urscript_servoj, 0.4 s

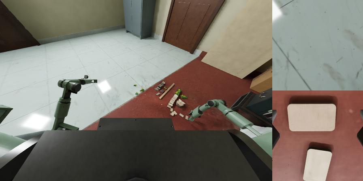R joints 93 -49 -100 -70 55 72 126, 400 -626 48, -1 0 -100, -85 52 1, 59. L joints 69 91 -90 -111 4 83 -16, 675 456 367, 74 1 -67, -2 -100 -3, 75. Torso joints 69. Base. Camera 104 2 941, 61 0 -79, 0 -100 1
servoj([1.6313, -0.8514, -1.7372, -1.2252, 0.9640, 1.2539, 2.1931]) # right
rq_move(57) # right
servoj([1.2127, 1.5806, -1.5677, -1.9449, 0.0758, 1.4547, -0.2801]) # left
rq_move(0) # left
set_torso([0.069])
set_base([0.000, 0.000, 0.0000])

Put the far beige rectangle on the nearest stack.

servoj([1.6423, -0.8602, -1.7435, -1.1973, 0.9614, 1.2389, 2.1808]) # right
rq_move(51) # right
set_base([0.000, 0.000, 0.0001])
